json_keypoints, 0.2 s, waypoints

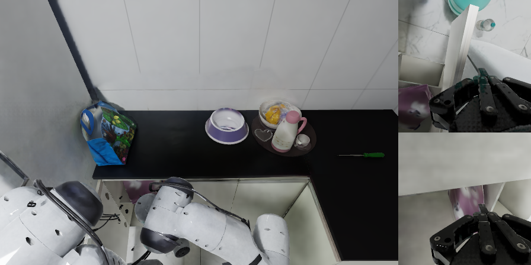R 446 102 149, 87 17 -46, -45 -9 -89, 0. L 297 477 376, 3 16 -99, -17 97 15, 0. Camera -137 21 1389, 66 -12 -74, -18 -98 0
{"right": {"points": [341.5, 81.2, 204.0, 450.7, 102.5, 157.8, 441.7, 100.6, 140.0]}, "left": {"points": [293.7, 457.8, 494.3, 295.4, 486.9, 377.5, 298.9, 467.5, 374.4]}}

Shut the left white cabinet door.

{"right": {"points": [329.3, 59.1, 207.7, 439.2, 77.6, 162.0, 430.0, 75.9, 143.8]}, "left": {"points": [294.6, 457.2, 485.9, 296.6, 486.5, 369.2, 300.0, 467.0, 366.0]}}
